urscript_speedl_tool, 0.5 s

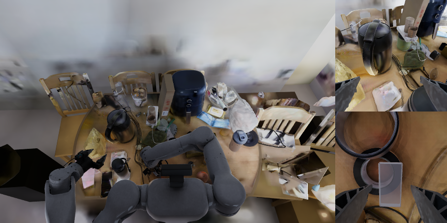R -114 1264 387, 0 100 0, -75 1 -66, 52. L -388 994 395, 31 57 76, 93 -3 -36, 83. Camera 1300, -2 83 55, 100 2 0

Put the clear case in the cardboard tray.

speedl(in_tool([0.001, 0.000, 0.002, 0.00, 0.00, 0.00]), a=5) # right
rq_move(90) # right
speedl(in_tool([0.000, 0.000, 0.000, 0.00, 0.00, 0.00]), a=5) # left
rq_move(0) # left
